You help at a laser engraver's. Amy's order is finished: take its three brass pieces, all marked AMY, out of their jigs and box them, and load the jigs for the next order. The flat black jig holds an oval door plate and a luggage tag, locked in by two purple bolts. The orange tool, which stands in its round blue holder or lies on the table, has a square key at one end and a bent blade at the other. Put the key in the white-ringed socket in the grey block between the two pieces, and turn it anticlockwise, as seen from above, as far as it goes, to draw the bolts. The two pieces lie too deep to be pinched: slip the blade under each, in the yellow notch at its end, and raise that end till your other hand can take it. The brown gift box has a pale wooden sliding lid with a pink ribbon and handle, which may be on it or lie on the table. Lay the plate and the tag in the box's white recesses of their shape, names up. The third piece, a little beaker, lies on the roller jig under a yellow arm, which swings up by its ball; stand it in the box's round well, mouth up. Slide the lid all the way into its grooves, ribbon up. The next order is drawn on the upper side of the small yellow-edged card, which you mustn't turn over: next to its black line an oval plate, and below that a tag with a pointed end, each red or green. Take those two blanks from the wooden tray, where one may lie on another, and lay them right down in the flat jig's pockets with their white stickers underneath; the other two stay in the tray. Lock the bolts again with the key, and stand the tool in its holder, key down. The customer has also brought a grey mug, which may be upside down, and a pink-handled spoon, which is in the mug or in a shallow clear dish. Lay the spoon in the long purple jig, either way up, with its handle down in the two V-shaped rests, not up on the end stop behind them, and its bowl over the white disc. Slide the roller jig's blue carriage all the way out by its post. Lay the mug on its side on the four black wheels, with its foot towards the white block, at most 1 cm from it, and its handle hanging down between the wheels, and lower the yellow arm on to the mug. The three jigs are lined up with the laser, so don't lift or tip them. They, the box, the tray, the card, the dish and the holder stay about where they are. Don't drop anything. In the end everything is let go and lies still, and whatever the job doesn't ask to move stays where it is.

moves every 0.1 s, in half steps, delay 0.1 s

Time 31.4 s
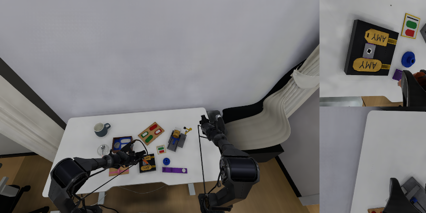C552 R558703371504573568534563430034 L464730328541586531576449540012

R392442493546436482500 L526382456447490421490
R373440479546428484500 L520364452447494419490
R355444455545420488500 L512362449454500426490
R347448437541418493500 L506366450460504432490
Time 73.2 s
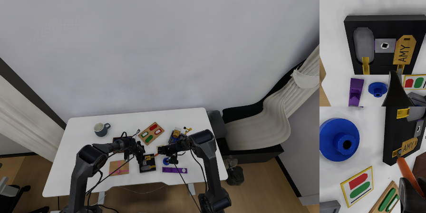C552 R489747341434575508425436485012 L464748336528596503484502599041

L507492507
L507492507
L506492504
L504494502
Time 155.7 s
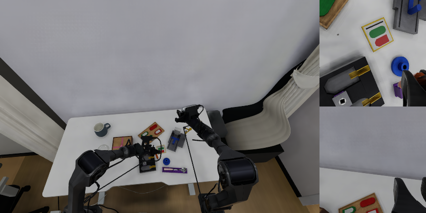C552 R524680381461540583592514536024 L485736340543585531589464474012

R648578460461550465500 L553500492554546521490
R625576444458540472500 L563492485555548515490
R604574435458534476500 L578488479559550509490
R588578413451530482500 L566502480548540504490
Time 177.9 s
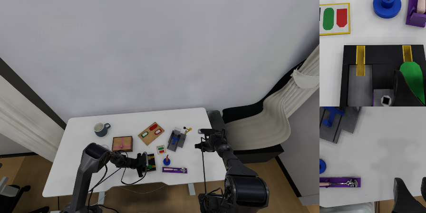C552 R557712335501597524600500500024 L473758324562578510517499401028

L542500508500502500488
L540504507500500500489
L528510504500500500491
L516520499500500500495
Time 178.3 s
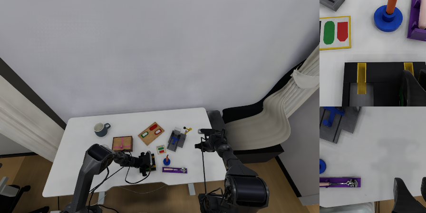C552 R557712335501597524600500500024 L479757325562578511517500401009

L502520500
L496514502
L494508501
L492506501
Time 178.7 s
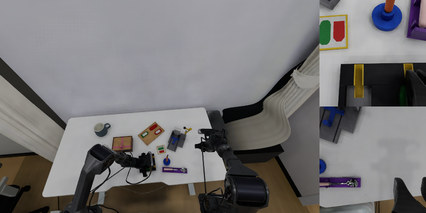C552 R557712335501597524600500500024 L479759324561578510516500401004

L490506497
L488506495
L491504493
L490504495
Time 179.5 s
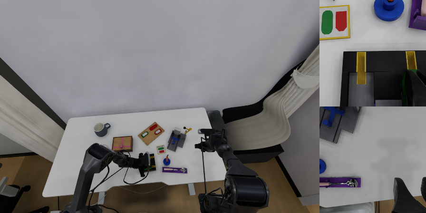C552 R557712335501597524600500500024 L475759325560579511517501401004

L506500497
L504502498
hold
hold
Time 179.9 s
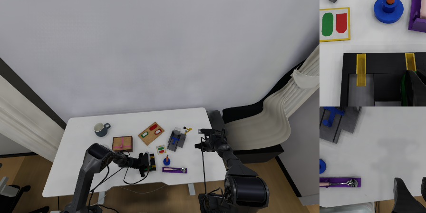C552 R557712335501597524600500500024 L475759325561578511517500401004

hold
hold
hold
hold
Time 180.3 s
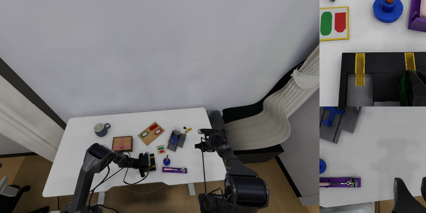C552 R557712335501597524600500500024 L475759324562578510517500401004

hold
L502492500
L502486498500502502500
L498488496497502508517
L496488496497502516517
L494492496498502520524
L494492499500502522516
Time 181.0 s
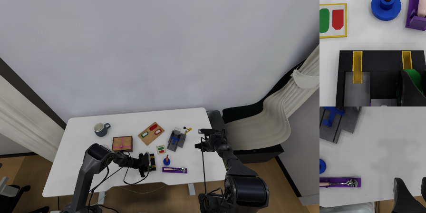C552 R557712335501597524600500500024 L475759323558581508517498402024

L494492503500504524513
L492492505500502526506
L495492508502502518500
L497492508503502510500
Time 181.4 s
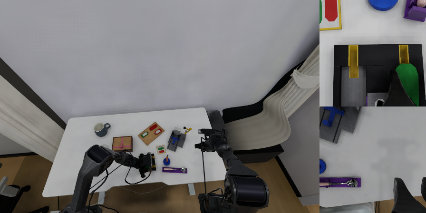C552 R557712335501597524600500500024 L473759322548588505516497401040

L501494510506502504500
L503498512
L503504512506500503500
L501508512
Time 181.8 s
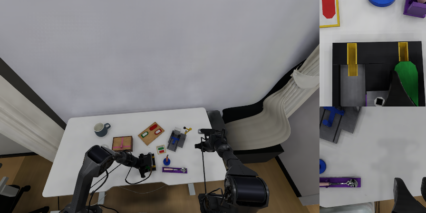C552 R557712335501597524600500500024 L473760322546589505516497401040

L501508508
L499504508
L499500508
L501500508
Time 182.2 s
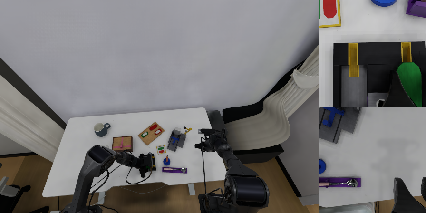C552 R557712335501597524600500500024 L473761322546589505516498401040

L499500506
L499500506
L500500504
L502498504
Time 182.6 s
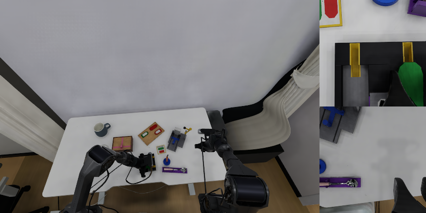C552 R557712335501597524600500500024 L473761323545589506516499401040

hold
hold
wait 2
L500500500500500500494
L500500500500500500494
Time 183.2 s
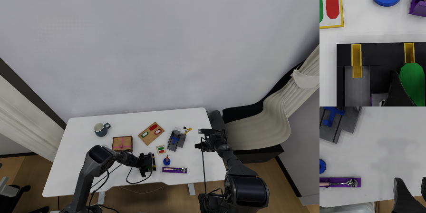C552 R557712335501597524600500500024 L473761323545589507516500401039

L500500500500500500488
L500500500500500500488
L500500500500500500488
L500500498500502498488
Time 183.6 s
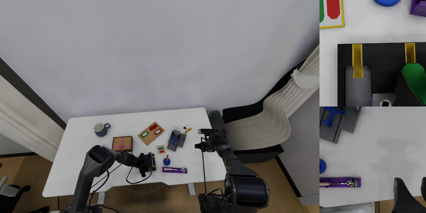C552 R557712335501597524600500500024 L473761323545589507516500401029

L500500498500502500494
L500500498500500500494
L500500498498500500494
L500500498500500500504
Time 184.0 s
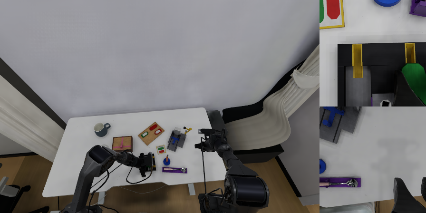C552 R557712335501597524600500500024 L473761323545589507516500401029

hold
hold
L496500500
L490500501
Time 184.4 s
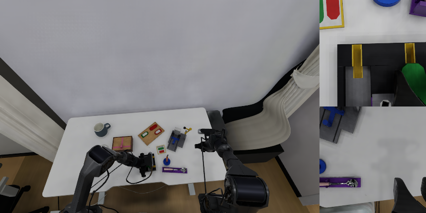C552 R557712335501597524600500500024 L473761323545589507515500401029

L488498501
L486498501
L490498501
L492498499
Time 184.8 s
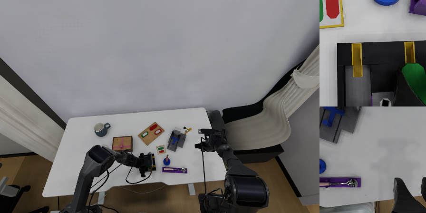C552 R557712335501597524600500500024 L473761323545589507515500401029

L492498499
L492498499
L492498501
L494498501
L494500501
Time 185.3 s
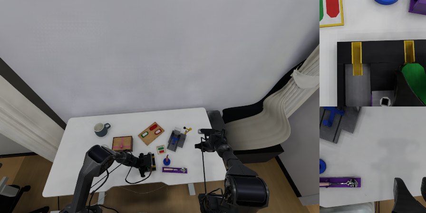C552 R557712335501597524600500500024 L472761323545589507515500401029

L496500502
L496502502
L496502502
L496502500
L496502502
L496502502
hold
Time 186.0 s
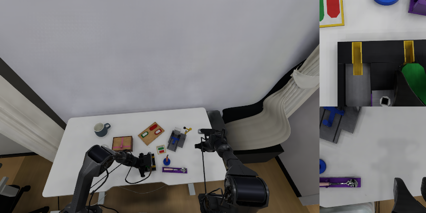C552 R557712335501597524600500500024 L472760323546589507516499401029

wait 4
L498502502
L500502504
L500504504
L500504504
L500502504
L500502504
L500502504
L500502504
L500502504
L500502504
L500502504
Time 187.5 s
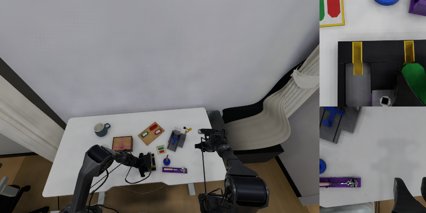C552 R557712335501597524600500500024 L472760323546589506516499401029

L500502504
L500502504
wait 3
L502500502500498500500
L502500500500496500500
L502500500502494500500
L502500500502492500500
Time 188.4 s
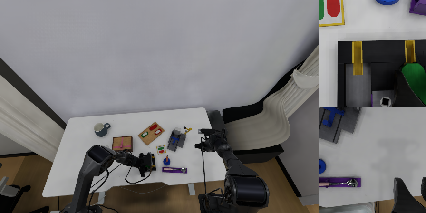C552 R557712335501597524600500500024 L472761323546589506516499401029

hold
hold
L502498498498496500514
L502498498498496500508
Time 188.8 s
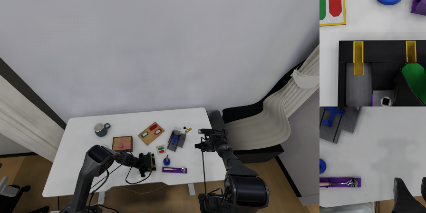C552 R557712335501597524600500500024 L472761324545589508517500402032

L504498498
L509498491
L509498491
L507498493
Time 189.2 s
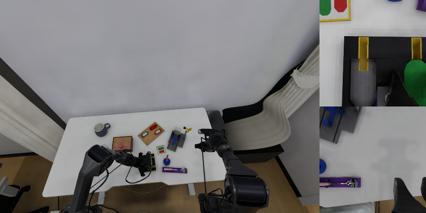C552 R557712335501597524600500500024 L471761325544589509520500402038

L507498493
L504498494
L504498494
L504498494
L504498494
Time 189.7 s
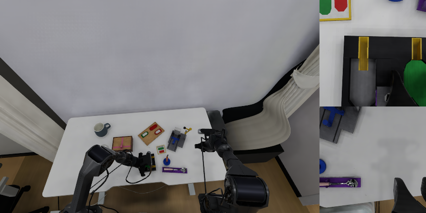C552 R557712335501597524600500500024 L472761325544589509520500402038

L502498496
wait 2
R467496509504490500500 L502482496502500500500
R434492518506480501500 L503464494
R389488535508468503500 L487438507506494501500
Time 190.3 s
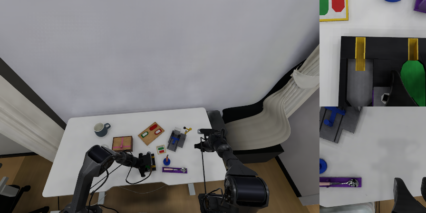C552 R555711335500597524600500502024 L472760323544589509521499402038

R362482546512460503500 L470418522510490501500
R352494560512458503500 L441420559516474503500
R352506570514458503500 L420428591522458506500
R366534583514462503516 L397436606525448508500
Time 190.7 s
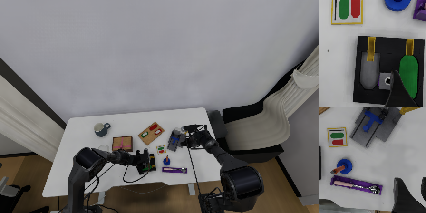C552 R533710343492596527597502523024 L467748328543589517528505404038

R378556592512466503516 L385436605523442510500
R395576599512470503520 L376438588519442512500
R403586602512472503513 L371440573515442511500
R409590603512474503518 L385450552511450509500
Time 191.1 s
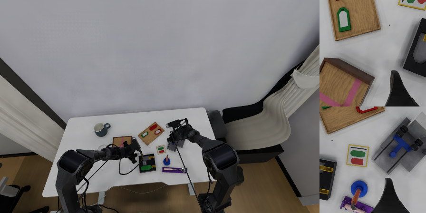C552 R514722358486595529592501540049 L449738343529587539555518419038

R409590605510476503513 L401458536509458509500
R409588605510476503514 L410462522507462509500
R409588603510476505509 L410464516505462506500
R414580595510476505500 L385456506503452506500
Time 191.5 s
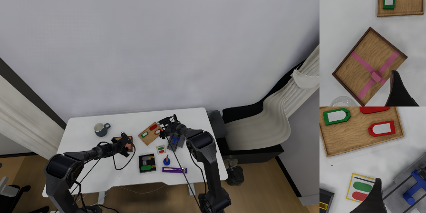C552 R501739375482594530586501551070 L433731349515587548573523435038

R418574587510478503500 L364450496499444508500
R436556565508482503500 L352446475494436505500
R450542546504486500500 L351450455488432503500
R468522521502490500500 L366454426482432494500
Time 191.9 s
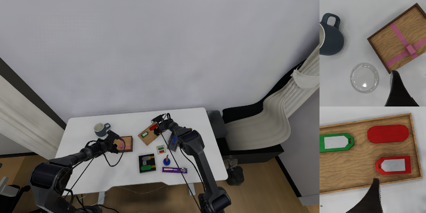C552 R490753389477592532580500560072 L412723347496587549588526461038

R479504506500494500500 L380456405479430486500
R486496499 L413460390476434476500
R488494499 L442462385475440468500
R488494497 L474468403481454466500
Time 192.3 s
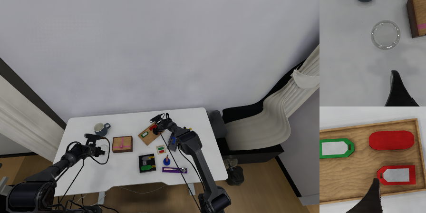C552 R488755391476592531579500561072 L392716332486593535599516496038

R490496495 L495474423487466469500
R492496497 L502484456492482479500
R494496499 L504492480497492490500
R498496500 L500494496
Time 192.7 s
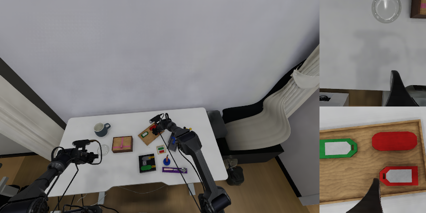C552 R487755391476592531578500562072 L391712320495597525599501514038

R498496502 L498496500
R500496502 L498496500
L498496502
L498496502
hold
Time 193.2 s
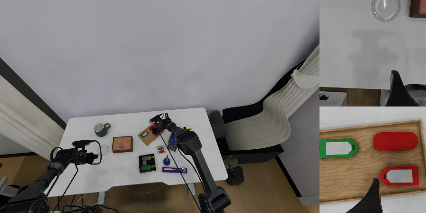C552 R487755391476592531578500562072 L391712320496597525599500515038

hold
hold
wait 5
R496518504
R491536507
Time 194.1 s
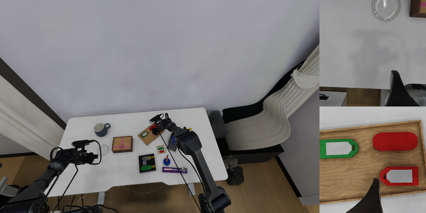C552 R487755391476592531578500562072 L391712320496597525599500515038

R490548505
R492556501500502500500
R496548498
R498536502
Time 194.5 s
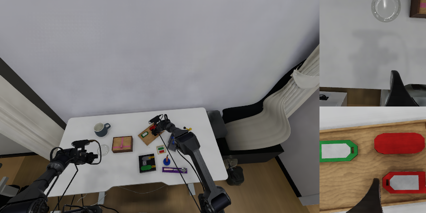C552 R485760392476592531578500563072 L391712320496597525599500515038

R498528504
R498526504
R498520504
R498516502
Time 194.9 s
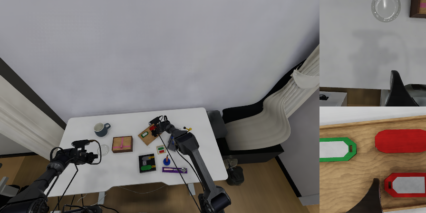C552 R485763392476592531578499563072 L391712320496597525599500515038

R500512502
R500512500
R498512500
R500512500
R500510500
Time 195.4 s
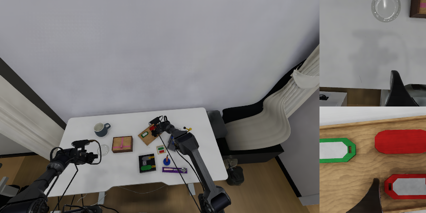C552 R485764392475592532578499563072 L391712320496597525599500515038

R500508498
hold
hold
hold
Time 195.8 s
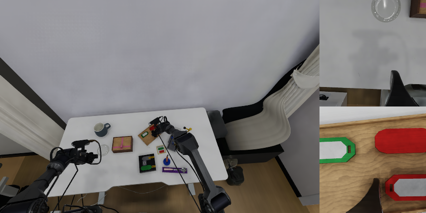C552 R485765392475591532578499562072 L391712320496597525599500515038

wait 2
R500500498498500500494
R502500500498500500494
R502500500498500500488
R500500500498500500488
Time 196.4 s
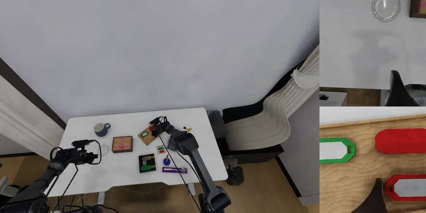C552 R485765392475591532579500562065 L391712320496597525599500515038

R502500500500500500488
R502500500500500500488
R502500500500500500494
R502500500500500500494
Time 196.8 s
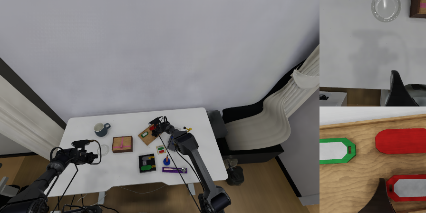C552 R485765392475591532579500562060 L391712320496597525599500515038

R502500500500500500494
R500500498500500498504
R500500498
hold
R502484498 L526498502497486484500
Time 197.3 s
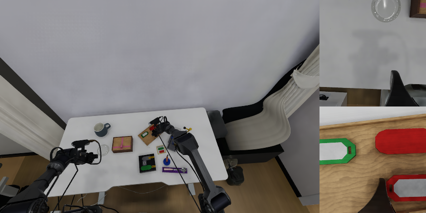C552 R485765392475591532579500561060 L391712320496597525599500515038

R502470498 L552496506497472470500
R509440507504506502500 L585492511490454451500
R515414517510512505500 L607488513485442441500
R525384534523526512500 L621482512480440434500
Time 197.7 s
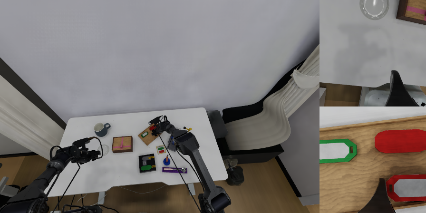C552 R485762392476592532579500561060 L397710321505597525595488527038

R536366551534540521500 L627476513476440432500
R538352553541544534500 L629466513470444429504
R534346545543542542500 L631458515468446427500
R524362528537532541500 L633444515464450427500
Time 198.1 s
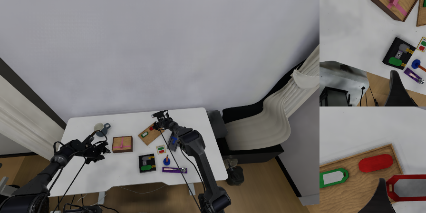C552 R490741397474582551590502543060 L419704325537590522566458562040

R513380513531524541500 L633436513460452426500
R504392498525516540500 L629424515456458426500
R501394490522510542500 L627416515452462424500
R493380469519506554500 L621402512450468423500
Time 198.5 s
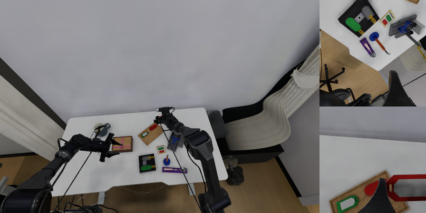C552 R492722398467567567594516530060 L440692328565573520526453584041

R486364449519500564500 L615394512448472423500
R478362426512494569500 L613408512454480432500
R474368409506490571500 L613428514457486440500
R471384391496482570500 L595468510471494463500
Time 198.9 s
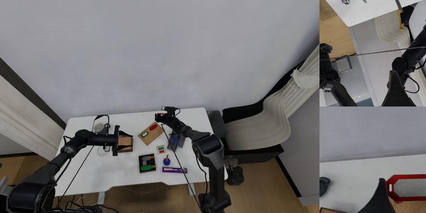C552 R490703389449548572584544530060 L459676331587546518496471596041

R472396381490478567500 L578500509484498481500
R473410369483474563500 L546512506493500493500
R476420363479470558500 L522514506
R478432358473468554500 L508510505
